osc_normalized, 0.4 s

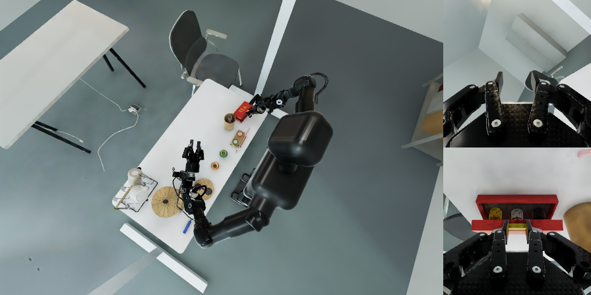R 323 -410 80, 49 -7 -87, 14 99 0, 29. L 434 68 377, 43 -88 20, -47 -41 -78, 48. Camera 147 261 1297, 16 -25 -95, -85 -53 0

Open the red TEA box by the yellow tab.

[0.277, -0.039, 0.184, 0.012, 0.135, 0.003, 0.43, 0.000, 0.000, 0.000, 0.000, 0.000, 0.000, -0.10]
